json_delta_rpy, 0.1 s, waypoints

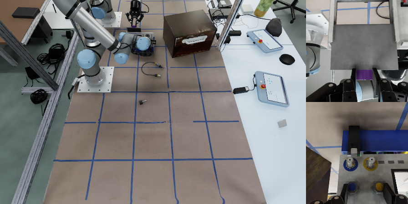R 396 -96 139, 6 81 -58, -100 7 0, 56. L 297 -50 245, -8 -91 -42, 100 -8 0, 28. Camera 436 -1136 1006, 0 49 -87, 100 -1 0

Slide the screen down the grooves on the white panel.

{"right": {"position": {"x": 0.0, "y": -0.3, "z": -0.2}, "rotation": {"roll": 0.4, "pitch": 0.1, "yaw": -0.2}, "grip": 0.18}, "left": {"position": {"x": 0.2, "y": 1.0, "z": -13.3}, "rotation": {"roll": -0.1, "pitch": 0.1, "yaw": -0.1}, "grip": 0.00}}
